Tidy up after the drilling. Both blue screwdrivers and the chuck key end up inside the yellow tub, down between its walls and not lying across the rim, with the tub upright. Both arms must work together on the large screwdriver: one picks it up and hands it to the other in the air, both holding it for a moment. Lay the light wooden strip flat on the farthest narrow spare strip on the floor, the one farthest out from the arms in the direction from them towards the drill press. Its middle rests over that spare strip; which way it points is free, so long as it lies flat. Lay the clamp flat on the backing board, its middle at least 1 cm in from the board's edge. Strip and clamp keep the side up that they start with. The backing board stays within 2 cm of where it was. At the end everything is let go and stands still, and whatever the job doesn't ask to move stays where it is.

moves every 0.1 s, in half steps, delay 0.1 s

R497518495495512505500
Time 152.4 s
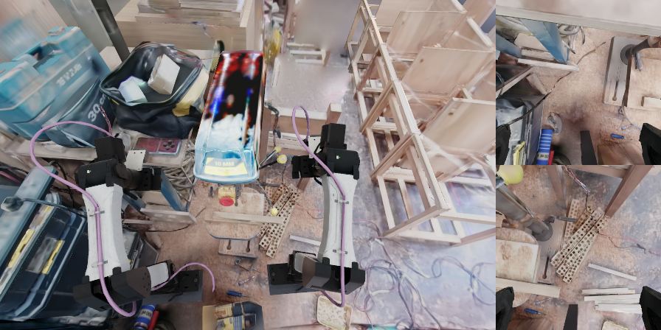C557 R551658349496587550600501506090 L415663340499590544600499504090

R495536491490522510500
R492554486485534516500
R490556486485540518500
R490552488488546520500
R490552490488548520500
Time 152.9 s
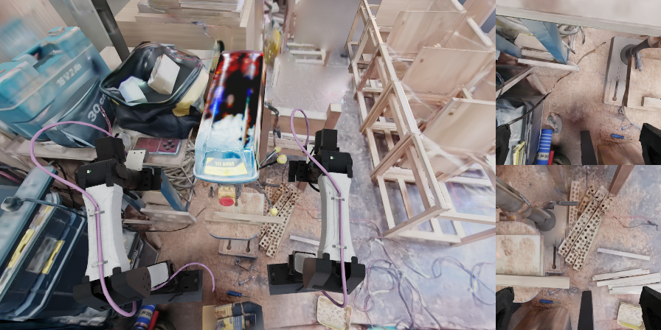C557 R549671346496592538598510485090 L415663340499590544600499504090

R490552490488550520500
R489552492489550518500
R489552494489552518500
R489554494487552518500
R489556494487552518492
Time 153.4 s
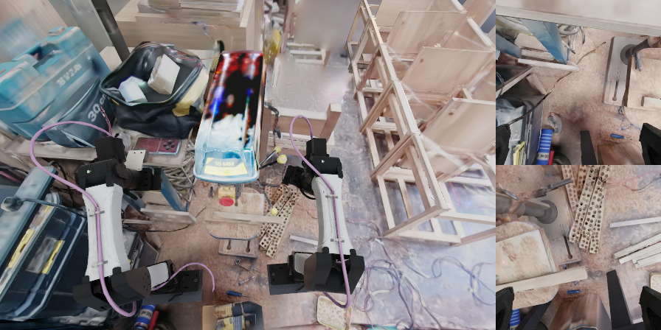C557 R546682343495596529590517459090 L415663340499590544600499504090

R489558494485550518492
R487564494484550520488
R485564493482550519492
R483564493482550519489
R481562495484550522493
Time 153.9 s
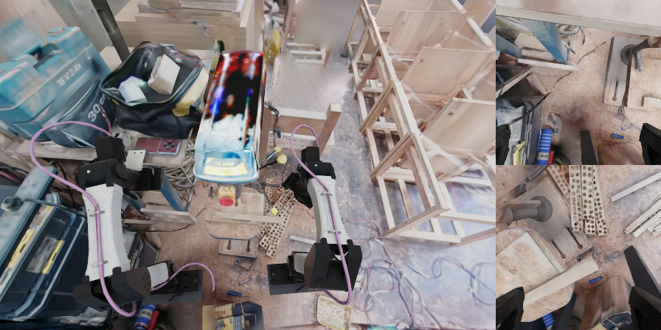C557 R545696340493598517569517429070 L415663340499590544600499504090

R479564492484550522489
R477564490482550521492
R477564492482550521489
R477564492482550521493
R477562490482550521493
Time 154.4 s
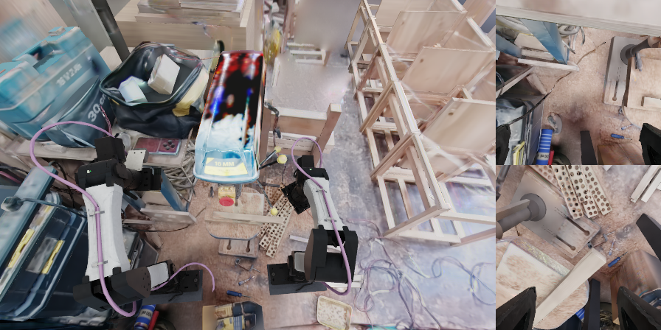C557 R542708337487599509546514412054 L415663340499590544600499504090

R475560490482550521500
R474558487482550519500
R472554487482550519500
R477536492485538514500
R473528491488534512500
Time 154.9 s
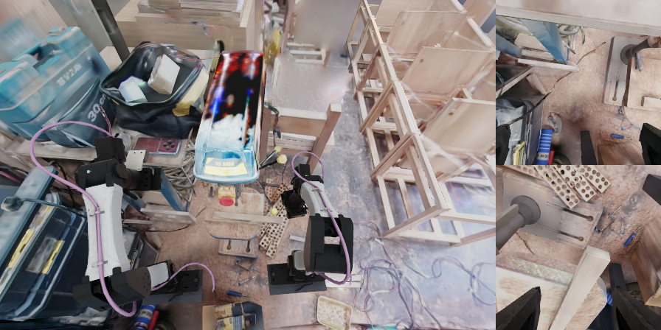C557 R539719334479598503517507402051 L415663340499590544600499504090

R471522491488530510500
R470524485486528510500
R474520485486524508500
R476514486489520506500
R477512484489518506500
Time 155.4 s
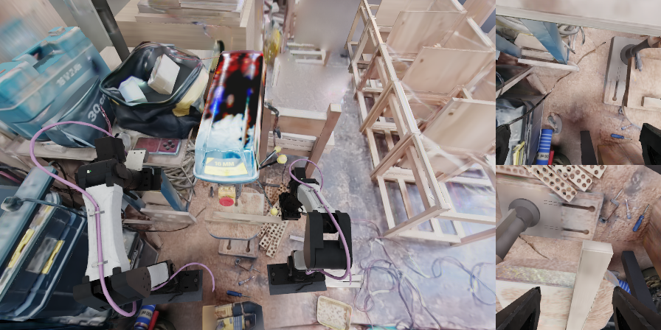C557 R535723334476597503502503400051 L415663340499590544600499504090

R477510484489516506500
R479508482489516506500
R479508482489516504500
R485506483491512503500
R488504486491508503500
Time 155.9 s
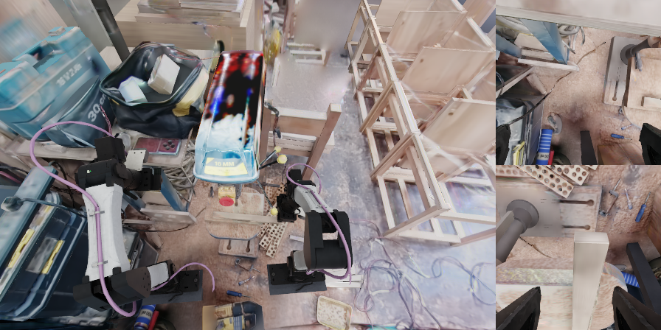C557 R531724332474597502494500400051 L415663340499590544600499504090

R494500489493504503500
R494500489495502503500
R494500489
R496500489
R496500489
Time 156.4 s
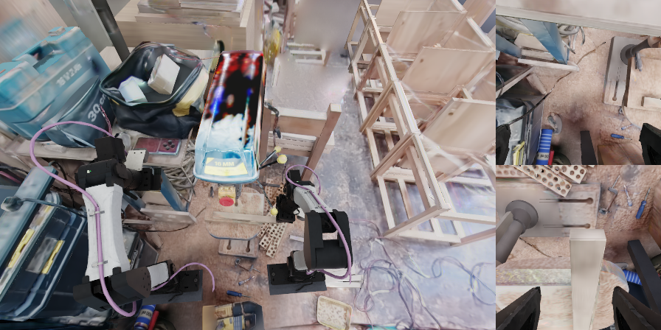C557 R531724332473596502492499400051 L415663340499590544600499504090

R497500491
R497500491
R499500492
R499500494
hold
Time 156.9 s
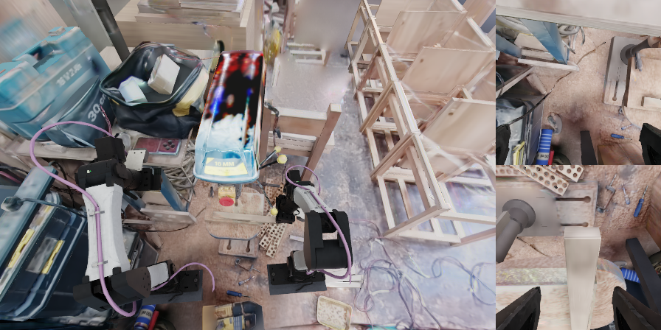C557 R531725331473596500492498400051 L415663340499590544600499504090

hold
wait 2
R500504502
R500512500500502498500
R496524499
R495534503502504498500
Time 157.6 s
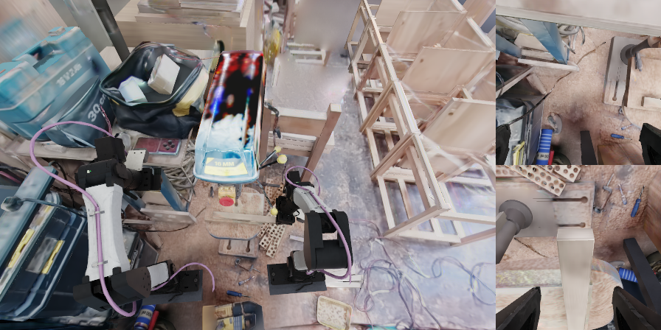C557 R530726330473596499492496400051 L415663340499590544600499504090

R498530510
R498530514
R497528516
R496530513
R498526512
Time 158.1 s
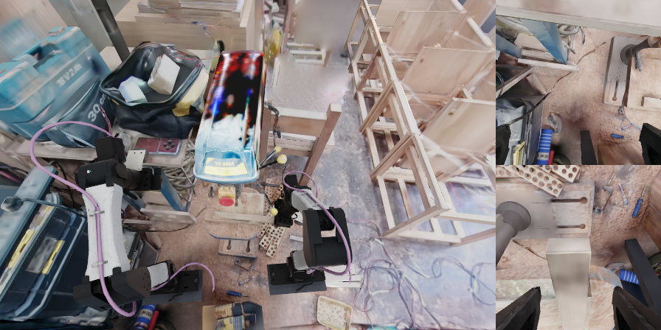C557 R529730329473596499490497401051 L415663340499590544600499504090

R498524512
R500522512
R498522510
R498522510
R498520510
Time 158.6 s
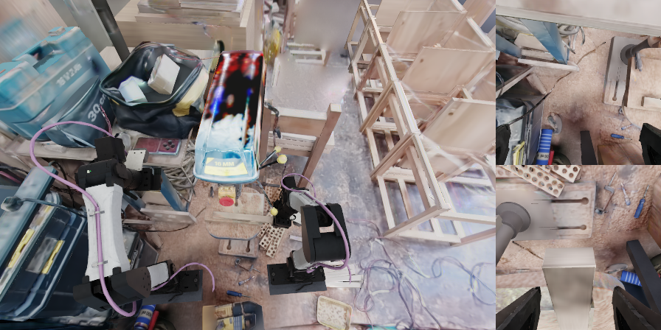C557 R528734330473596500490497401051 L415663340499590544600499504090

R501516508
R503512507
R503510507
R503510507
R503510505
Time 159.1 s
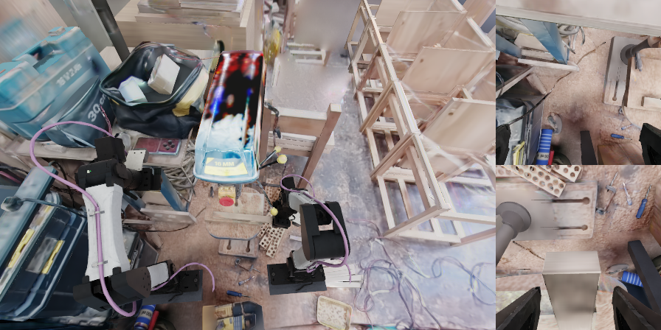C557 R528735330473596500490498401051 L415663340499590544600499504090

R503508505
R504504503
hold
hold
hold
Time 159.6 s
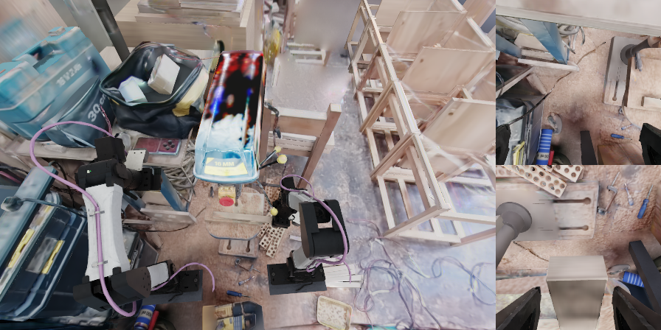C557 R528735331473596501490498401051 L415663340499590544600499504090

hold
R502500500498500500460
R502500500498500500460
R500500500498500500468
R502498500500500500473
R502498500500500500473
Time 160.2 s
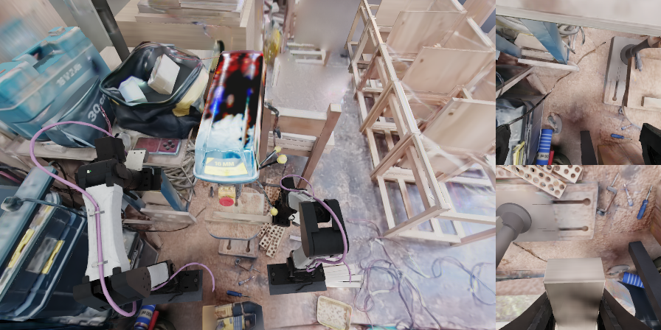C557 R528736331473596500490497401028 L415663340499590544600499504090

R500498500500500500473
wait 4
R503482505502496502490 L502502500
R507466507503494505490 L502506498
R513442508506486509490 L505510497498500500500
R518424513514480513490 L507514497
R524416514517468517490 L513518496498498500500
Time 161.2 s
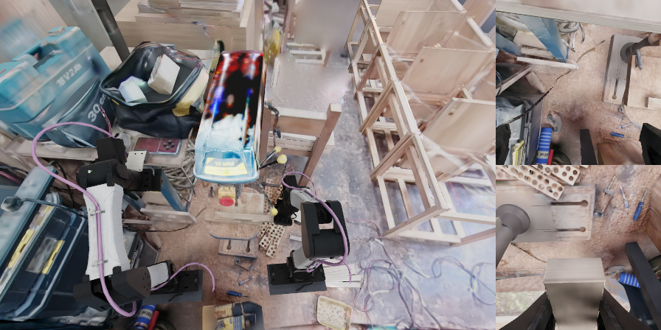C557 R531730332473596500493498400028 L415664340499590543600499504090

R527416511515458519490 L519522495498498500500
R531440510513448519490 L522526492496498499500
R533462510511440516490 L522526492498496498500
R532496514508434514490 L520528491498494498500
R531516518506432511490 L522530492498494498500
